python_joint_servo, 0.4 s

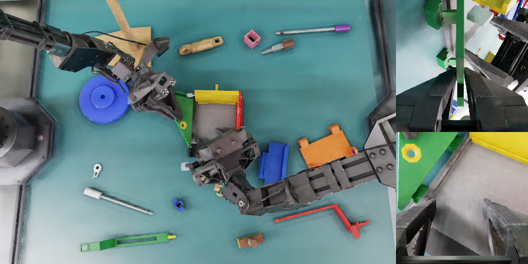R joints 22 36 15 -69 60 133, 8 2 20, 73 39 -56, 46 -89 -2, 44. L joints 33 21 45 -92 52 42, 51 76 46, -53 -70 -48, -2 -56 83, 4. Camera -156 -7 792, 22 4 -97, 0 -100 -5
right.servo_j([0.384, 0.635, 0.258, -1.212, 1.044, 2.314])
right.gripper.move(0.044)
left.servo_j([0.571, 0.369, 0.789, -1.611, 0.908, 0.733])
left.gripper.move(0.004)

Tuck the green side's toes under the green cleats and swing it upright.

right.servo_j([0.386, 0.654, 0.260, -1.198, 1.040, 2.301])
left.servo_j([0.531, 0.364, 0.726, -1.480, 0.838, 0.509])
left.gripper.move(0.000)
